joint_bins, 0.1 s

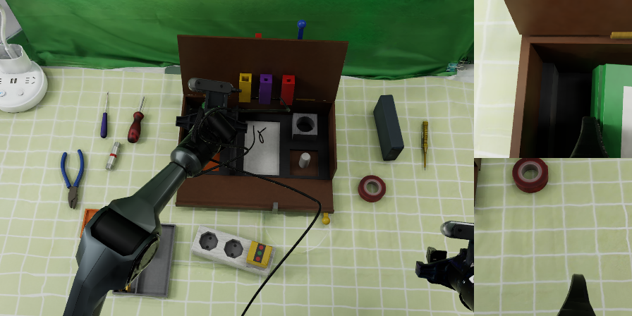R joints -16 55 -37 16 42 -24, 248 -328 176, 57 1 -82, 1 -100 -1, 47. L joints -30 136 -114 29 49 -41, 542 104 52, 53 12 -84, 2 -99 -12, 46. Camera 11 9 1027, 42 3 -91, 7 -100 0

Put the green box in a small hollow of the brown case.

128 128 128 128 128 128 124 128 128 128 128 128 128 99
